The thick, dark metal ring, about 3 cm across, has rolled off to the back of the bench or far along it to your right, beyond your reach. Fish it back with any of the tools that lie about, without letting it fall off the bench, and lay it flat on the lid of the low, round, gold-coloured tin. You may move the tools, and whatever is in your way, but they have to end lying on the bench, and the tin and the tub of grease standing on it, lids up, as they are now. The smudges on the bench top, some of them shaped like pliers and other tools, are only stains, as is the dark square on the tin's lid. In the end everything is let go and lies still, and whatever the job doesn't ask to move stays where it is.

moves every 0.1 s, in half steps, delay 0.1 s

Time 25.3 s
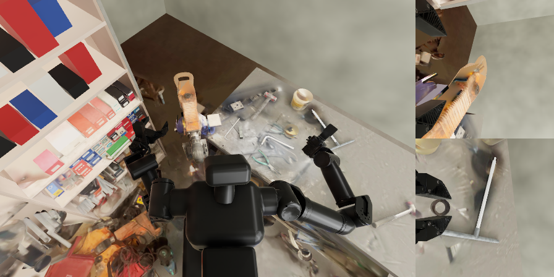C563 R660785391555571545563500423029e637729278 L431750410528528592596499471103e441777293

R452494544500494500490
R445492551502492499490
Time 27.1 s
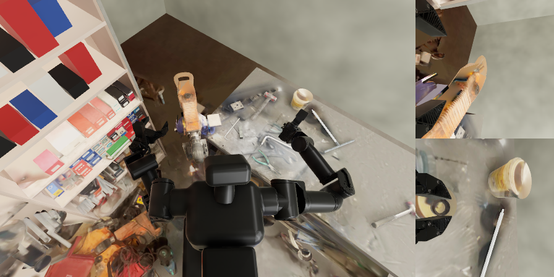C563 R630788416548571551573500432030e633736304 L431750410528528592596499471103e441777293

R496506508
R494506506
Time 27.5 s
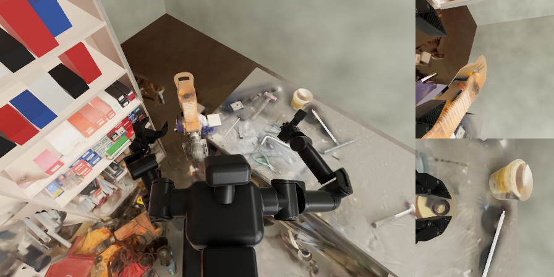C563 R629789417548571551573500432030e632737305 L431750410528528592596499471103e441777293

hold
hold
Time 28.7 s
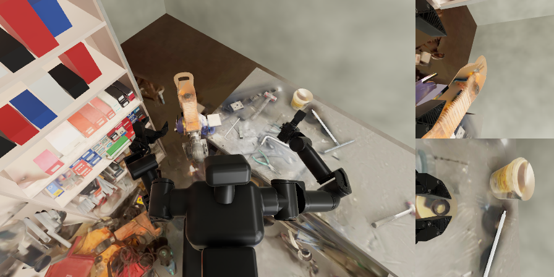C563 R630791418548571552573500432030e632738305 L431750410528528592596499471103e441777293

R502504499
hold
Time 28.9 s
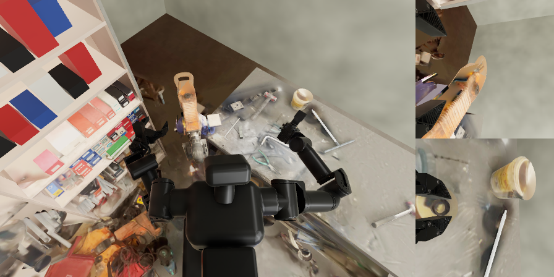C563 R630792417548571551573500432030e632738305 L431750410528528592596499471103e441777293

hold
R500502500501498502528
R500502500501498502528
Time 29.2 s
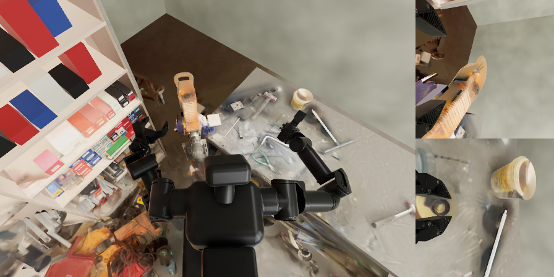C563 R630792418548571552573500432031e632738305 L431750410528528592596499471103e441777293

R502500499500500500524
R500498500500500500510
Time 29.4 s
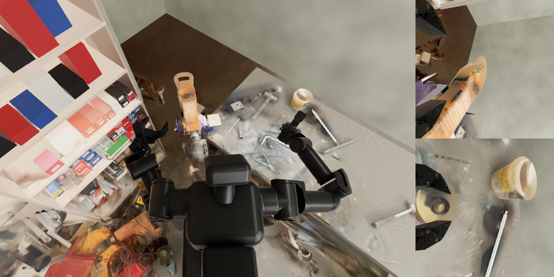C563 R630792417548571552574500432050e632738304 L431750410528528592596499471103e441777293

hold
hold
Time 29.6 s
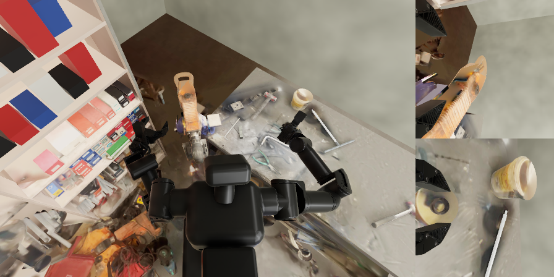C563 R631792417548571552573500432056e632738305 L431750410528528592596499471103e441777293

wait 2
R494460494504500495500
R488420489509500492500
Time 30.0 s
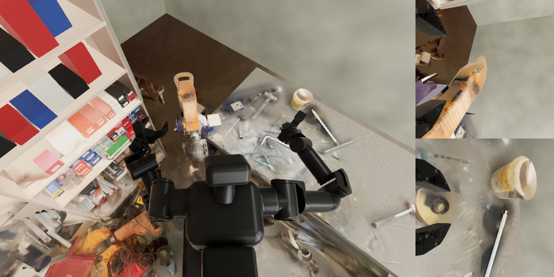C563 R630791417548570552573500432056e632737304 L431750410528528592596499471103e441777293

R476408478516500487511
R467418464518500483511
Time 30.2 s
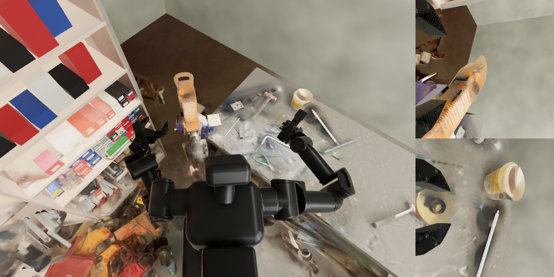C563 R629781416551566555573500432058e634735303 L431750410528528592596499471103e441777293

R452434453519498482521
R451436448520498480516
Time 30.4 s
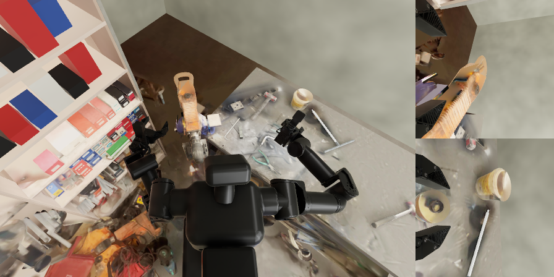C563 R626773412556558559573500431067e635733301 L431750410528528592596499471103e441777293

R466470467509498489511
R486498490
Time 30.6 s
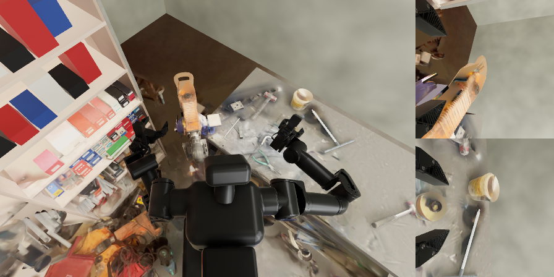C563 R621766408559550563573500432078e636732298 L431750410528528592596499471103e441777293

R501504497
R501504497
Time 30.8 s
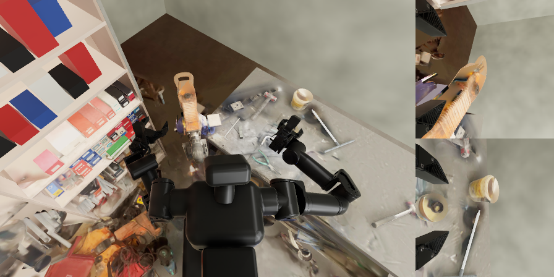C563 R620766407559550564573500432080e636732298 L431750410528528592596499471103e441777293

hold
hold
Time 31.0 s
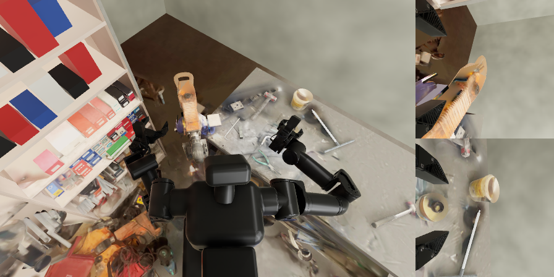C563 R620766407559550563573500432080e636732298 L431750410528528592596499471103e441777293

hold
hold
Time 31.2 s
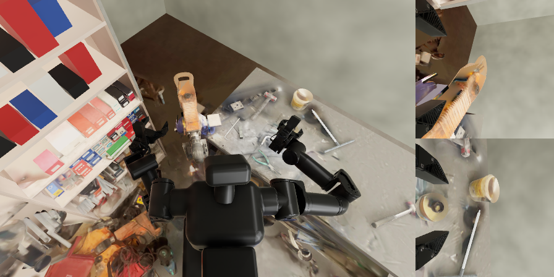C563 R620767407559550563573500432080e636732298 L431750410528528592596499471103e441777293

hold
hold
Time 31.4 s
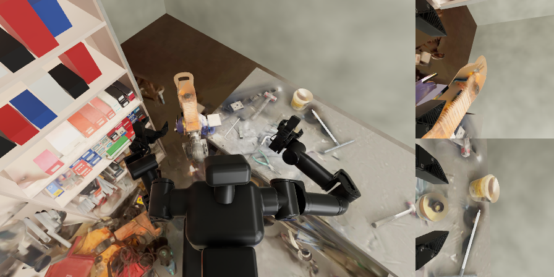C563 R621767407559550563573500432080e636732298 L431750410528528592596499471103e441777293

hold
hold
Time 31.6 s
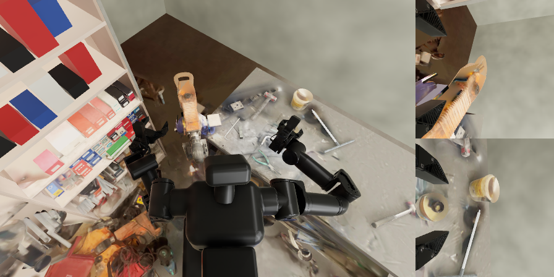C563 R621767407559550563573500432080e636732298 L431750410528528592596499471103e441777293

hold
hold
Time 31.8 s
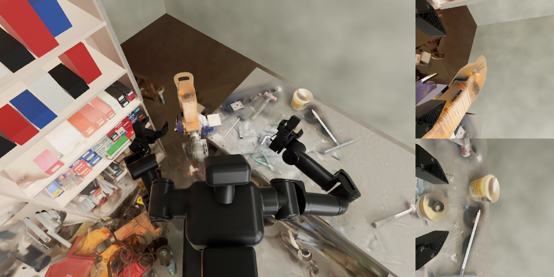C563 R621767407559550563573500432080e636732298 L431750410528528592596499471103e441777293

hold
hold
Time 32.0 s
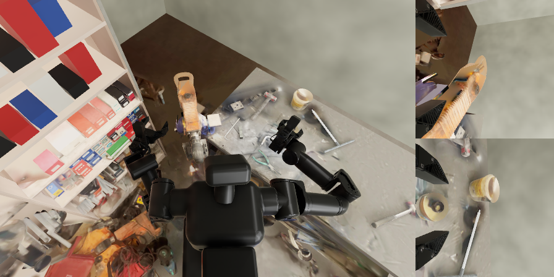C563 R621767407559550563573500432080e636732298 L431750410528528592596499471103e441777293

hold
hold
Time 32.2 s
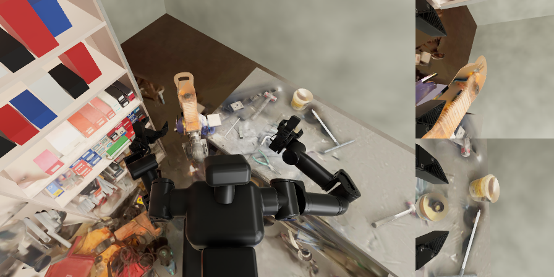C563 R621767407559550563573500432080e636732298 L431750410528528592596499471103e441777293

done
